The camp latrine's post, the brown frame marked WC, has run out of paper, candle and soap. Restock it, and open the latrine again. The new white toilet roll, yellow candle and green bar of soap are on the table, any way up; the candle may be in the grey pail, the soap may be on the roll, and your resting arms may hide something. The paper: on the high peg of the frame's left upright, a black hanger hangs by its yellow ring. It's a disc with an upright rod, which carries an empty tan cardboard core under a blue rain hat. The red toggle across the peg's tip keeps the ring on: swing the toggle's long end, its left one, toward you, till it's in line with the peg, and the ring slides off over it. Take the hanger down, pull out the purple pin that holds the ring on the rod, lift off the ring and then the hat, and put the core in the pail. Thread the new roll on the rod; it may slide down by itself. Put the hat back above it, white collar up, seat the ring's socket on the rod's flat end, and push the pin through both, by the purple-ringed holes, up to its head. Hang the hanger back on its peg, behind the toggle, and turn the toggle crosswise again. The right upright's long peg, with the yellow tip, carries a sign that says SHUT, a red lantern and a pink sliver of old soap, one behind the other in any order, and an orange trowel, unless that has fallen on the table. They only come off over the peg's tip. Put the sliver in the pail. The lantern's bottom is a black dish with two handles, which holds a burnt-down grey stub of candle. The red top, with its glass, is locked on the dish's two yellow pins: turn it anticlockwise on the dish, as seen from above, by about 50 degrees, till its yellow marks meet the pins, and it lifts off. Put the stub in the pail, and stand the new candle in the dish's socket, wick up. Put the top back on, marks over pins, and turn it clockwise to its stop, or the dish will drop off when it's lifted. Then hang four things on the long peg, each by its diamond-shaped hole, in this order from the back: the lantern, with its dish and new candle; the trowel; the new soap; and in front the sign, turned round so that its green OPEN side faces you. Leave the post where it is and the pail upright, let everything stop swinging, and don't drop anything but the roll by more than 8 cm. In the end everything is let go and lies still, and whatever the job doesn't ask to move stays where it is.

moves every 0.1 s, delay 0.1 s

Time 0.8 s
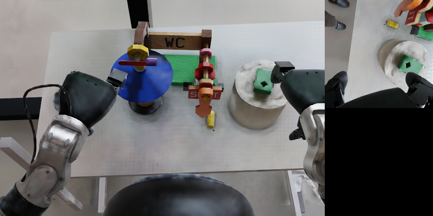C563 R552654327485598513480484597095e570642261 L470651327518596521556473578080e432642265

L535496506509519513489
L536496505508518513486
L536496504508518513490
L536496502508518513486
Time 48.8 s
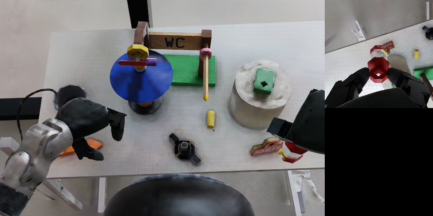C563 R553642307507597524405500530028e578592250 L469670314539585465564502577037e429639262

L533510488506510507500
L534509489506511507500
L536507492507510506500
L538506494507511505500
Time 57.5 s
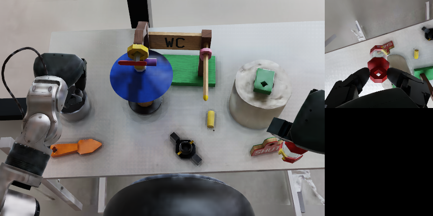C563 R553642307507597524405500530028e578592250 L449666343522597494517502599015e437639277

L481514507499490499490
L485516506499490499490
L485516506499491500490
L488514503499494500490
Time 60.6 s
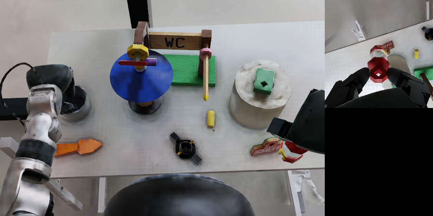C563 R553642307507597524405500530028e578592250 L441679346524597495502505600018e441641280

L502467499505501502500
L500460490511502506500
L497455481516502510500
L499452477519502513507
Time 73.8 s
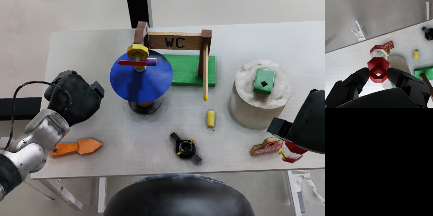C563 R553642307507597524405500530028e578592250 L447667341469587538579502561023e426624273

L482512515496488498490
L485510512496489498490
L488510506498493499490
L491511502499496499490
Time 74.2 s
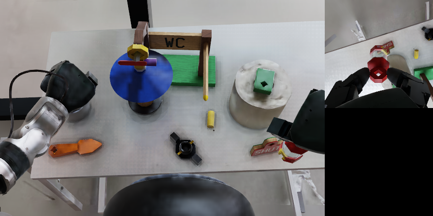C563 R553642307507597524405500530028e578592250 L443671347467589530572503569023e429627277

L494508500
L494508499
L495508499
L495510499
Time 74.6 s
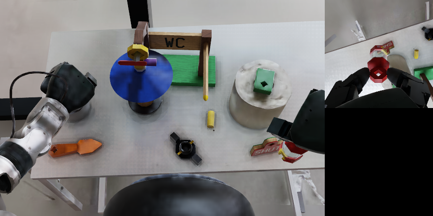C563 R553642307507597524405500530028e578592250 L443673347468590530571503570023e430628278

L495507499
L495507499
L495507499
L495508499
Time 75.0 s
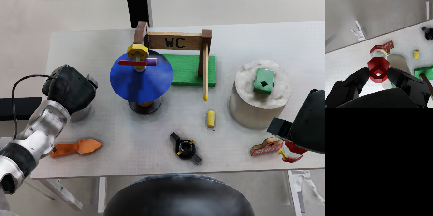C563 R553642307507597524405500530028e578592250 L443676347468590529571502570023e431630278

L495505499
L495503499
L495502499500499501515
L495502499500499501515
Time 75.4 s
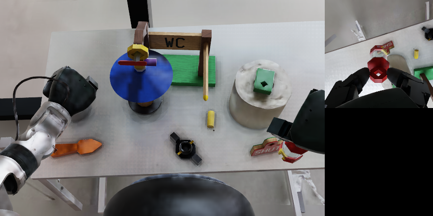C563 R553642307507597524405500530028e578592250 L443677347468590529571502570023e432630279

L496502499500499501511
L496501499500499500507
L497501499500499500506
L498500500500500500506
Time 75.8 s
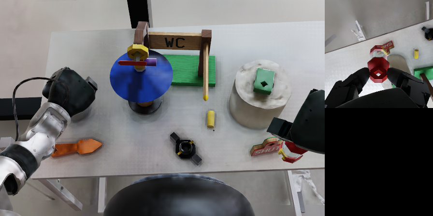C563 R553642307507597524405500530028e578592250 L442678347467590529571503571026e432631278

L498499500500500500505
L499499500500500500505
L500499500500500500505
L500500500500500500505
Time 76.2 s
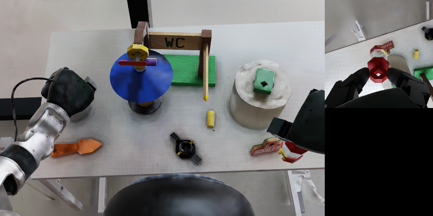C563 R553642307507597524405500530028e578592250 L442678347467590529571503571027e431630278

L500500500500500500505
L500491501500500500505
L500482502
L503474500
L505470498500502499500
L512469488501507500500
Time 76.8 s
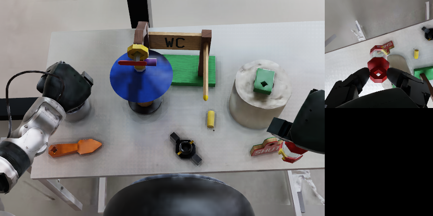C563 R553642307507597524405500530028e578592250 L441671347466589529571504571027e429627277

L519468481501511501500
L528475474501513500505
L532483472500513500505
L525491480500509499500
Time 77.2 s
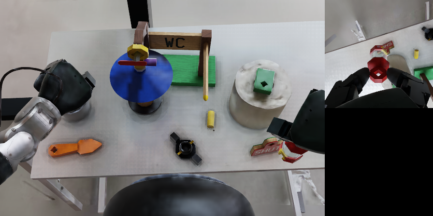C563 R553642307507597524405500530028e578592250 L446661340468588533578505562027e424620272

L525494482501509499505
L528497480501510499505
L524497482501509499500
L527501484501511499505
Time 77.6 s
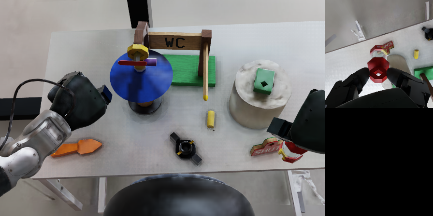C563 R553642307507597524405500530028e578592250 L455659333473589537585504553028e423618270

L530506483501512500505
L524506486501510500505
L526509488502511499505
L530513488503513499505
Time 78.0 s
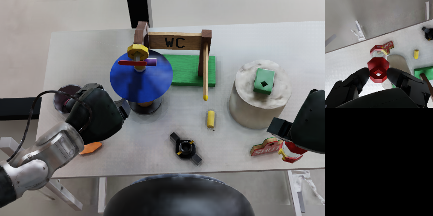C563 R553642307507597524405500530028e578592250 L464660328478588542591503542028e423620269

L526512490503511499500
L526512491503512499505
L531515490503513499505
L531516490502513499505
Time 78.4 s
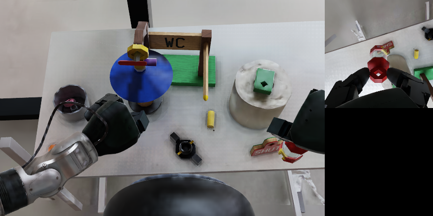C563 R553642307507597524405500530028e578592250 L473664325486587548596499529028e425624271

L531517491502513500505
L534518492502513500505
L532516493502512500505
L532515496502511500505
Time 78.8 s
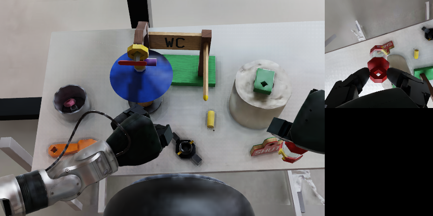C563 R553642307507597524405500530028e578592250 L485669322496585552599497513029e430631275

L535516498502511501505
L536516498501511501500
L534516500501509502500
L535516503501508502500
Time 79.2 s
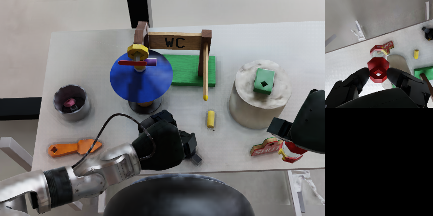C563 R553642307507597524405500530028e578592250 L498674322502584554600497501029e437637279

L531513503501507502500
L529513505501505502500
L529512506500504502500
L522509504500503501500
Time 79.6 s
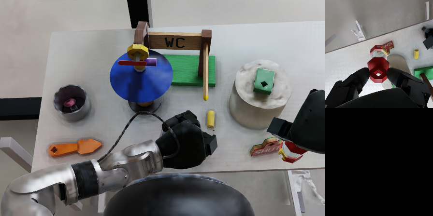C563 R553642307507597524405500530028e578592250 L509678324505583555600498494029e446641283

L517509505499502502500
L518508505499502502500
L521507506499503501500
L513506503
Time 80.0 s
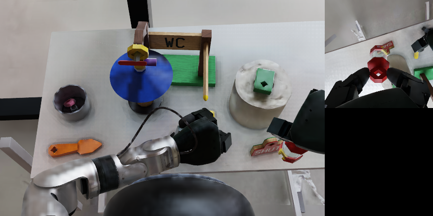C563 R553642307507597524405500530028e578592250 L516680327504583556600500492029e453642286

L509506504497501501500
L509505504496501501500
L509505504496502501500
L508504504497501500500
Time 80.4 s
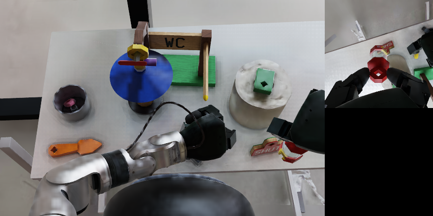C563 R553642307507597524405500530028e578592250 L518683330503584554600502491029e458642287

L508504504497501500500
L508503504
L508503504497501500500
L506502501
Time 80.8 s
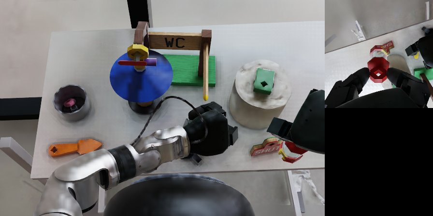C563 R553642307507597524405500530028e578592250 L519684332502585552600503491029e461642288

L506500499
L505499497
L504499498
L505499497
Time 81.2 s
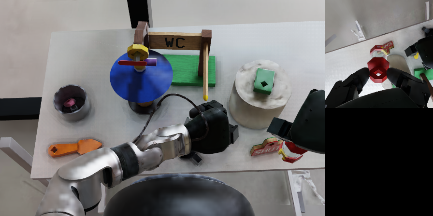C563 R553642307507597524405500530028e578592250 L520685333501586552600504491029e462642288

L506499497
L504499497
L503500498
L502500498
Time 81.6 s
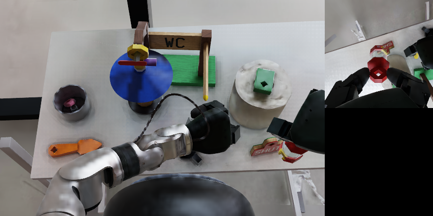C563 R553642307507597524405500530028e578592250 L521684332502586551600503491029e463642288

hold
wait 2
L499504502
L499507504
L498508506
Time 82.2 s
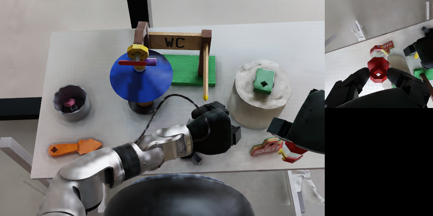C563 R553642307507597524405500530028e578592250 L521685332503586551599502490029e463642288

L498508506
L499507506
L499505505
L498504504501500501496
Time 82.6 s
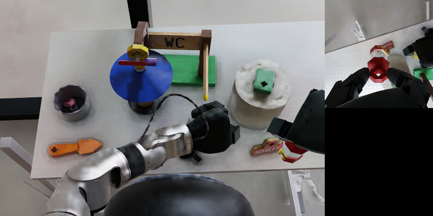C563 R553642307507597524405500530028e578592250 L521687334503586551599502490029e466642288

L499503503
L500503503500500500495
L500503503
L499503503
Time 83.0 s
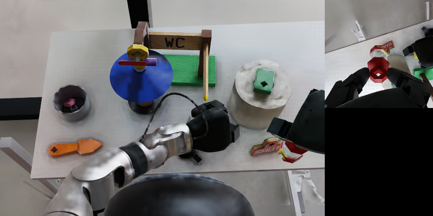C563 R553642307507597524405500530028e578592250 L521688335503586551599503490029e468642288

L499502502
hold
hold
hold
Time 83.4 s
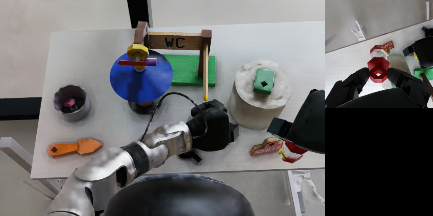C563 R553642307507597524405500530028e578592250 L521689335503586551599503490028e469642288

hold
L500500500500500500475
L500500500500500500475
L500500500500500500484
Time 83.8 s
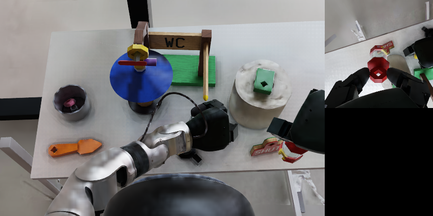C563 R553642307507597524405500530028e578592250 L521689335503586551599503490016e469642288

L500500500500500500491
L500500500500500500491
L500500500500500500491
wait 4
L500490499
L501481499500499499491
L505482487498495494491
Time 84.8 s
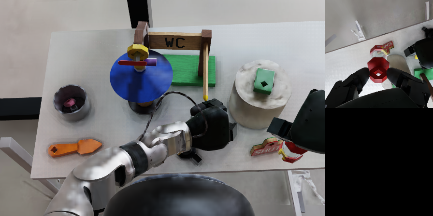C563 R553642307507597524405500530028e578592250 L520687336502586551600503491013e467642288

L509489476496491489491
L506491471494488485491
L501488472493487483491
L495484477493486483491
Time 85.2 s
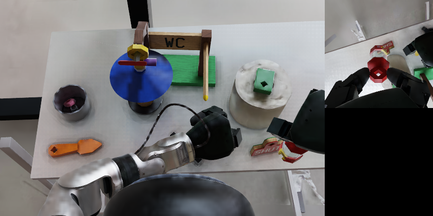C563 R553642307507597524405500530028e578592250 L521685328506589546600492502013e461645285

L492482482492486482491
L489480488491486483491
L488480491490487482491
L489479494490488482491
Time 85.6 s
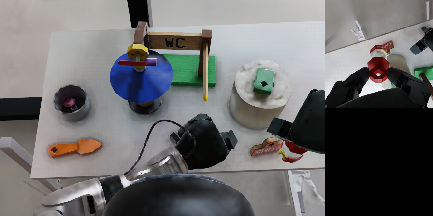C563 R553642307507597524405500530028e578592250 L517680321516591537594474521013e454649278

L489479495489488482491
L490479497489489482491
L491479497489489482491
L493481498488490482491
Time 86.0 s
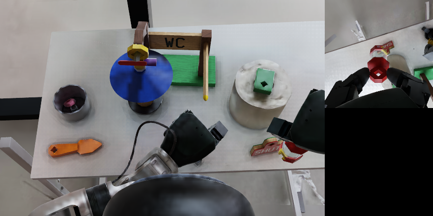C563 R553642307507597524405500530028e578592250 L514674320530591528583460539013e450650274

L493483498488489482491
L493485498488489483491
L492487499488488483491
L493489499488489483491
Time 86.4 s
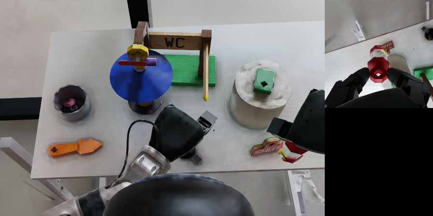C563 R553642307507597524405500530028e578592250 L511669320545587520568452556013e449652270

L492492498488488484491
L492495498487489484491
L491497498488489484491
L491500498487489484491
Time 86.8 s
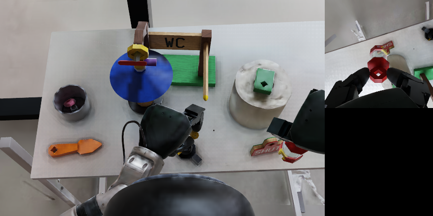C563 R553642307507597524405500530028e578592250 L508667320559579514548451573013e450654266

L492502498487489484491
L493505497487491483491
L494508497487492483491
L495512497487492483491
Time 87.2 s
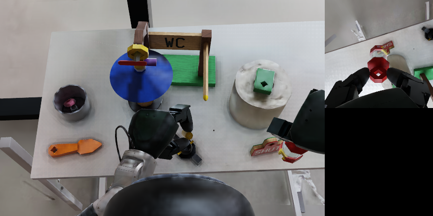C563 R553642307507597524405500530028e578592250 L506668319572568510529457586013e452656261

L497514497487492483491
L498515497489493486491
L500513497492495490491
L501512497494497493491
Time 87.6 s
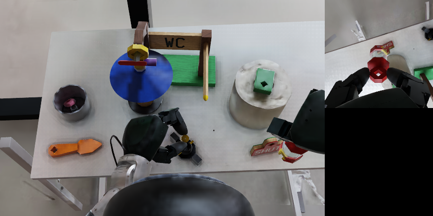C563 R553642307507597524405500530028e578592250 L504673319583555509512467594013e454657257

L502510496496498494491
L502509496497499496491
L502509495
L502509496
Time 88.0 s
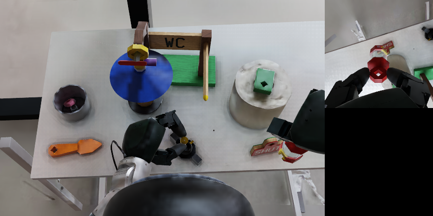C563 R553642307507597524405500530028e578592250 L504676320586551510506471595013e455658256

L503507495
L503505495
L503502495
L503501495
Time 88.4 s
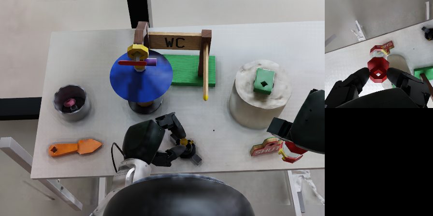C563 R553642307507597524405500530028e578592250 L504678320586550510506471595013e456658255

L503501495
L503501495
L503500496
L502499498
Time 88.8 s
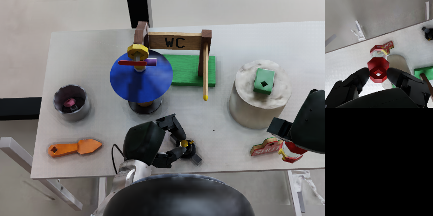C563 R553642307507597524405500530028e578592250 L504678319586550509506472596013e456658255

hold
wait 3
L501500501
L501500502501501499491
L501502501
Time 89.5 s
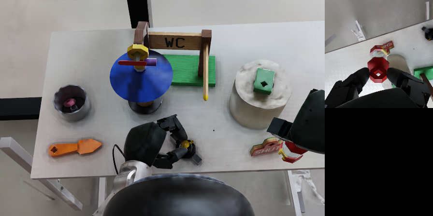C563 R553642307507597524405500530028e578592250 L505678318586550509507471595013e456658255

L500503501
L498504500
L498505500
L498505499
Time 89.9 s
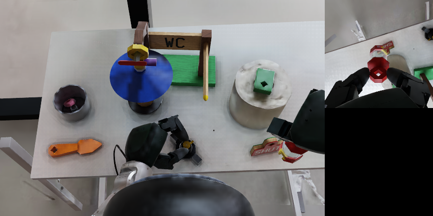C563 R553642307507597524405500530028e578592250 L505679318587549508508470595013e456658255

L498505498
L499504497
L499504497
L499503499497499500491
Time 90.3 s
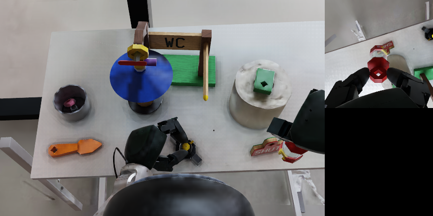C563 R553642307507597524405500530028e578592250 L505680318587549509508470595013e456658254

L499503500495499500491
L499503502494499500491
L500500504495500499491
L500500504494499499491
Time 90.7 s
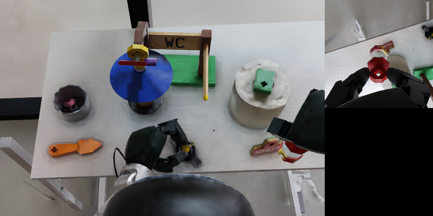C563 R553642307507597524405500530028e578592250 L505681317586550507508474596013e456658254

L499501504494499500491
L499501503494499500491
L499501504494499500491
L499501504494499499491
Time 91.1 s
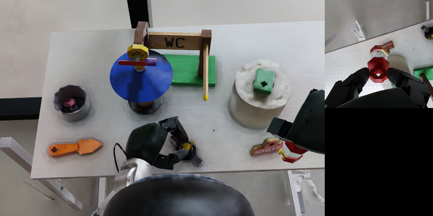C563 R553642307507597524405500530028e578592250 L505681318586550503508480598013e456658256

L498501503494499500491
L498502503494499500491
L498502503493499500491
L498502503493499500491
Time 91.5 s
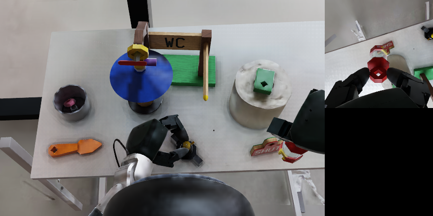C563 R553642307507597524405500530028e578592250 L505681319587550500508486599013e457658258

L498503503493499500491
L498503503493499500491
L498503503493499500491
L498503502495499500491
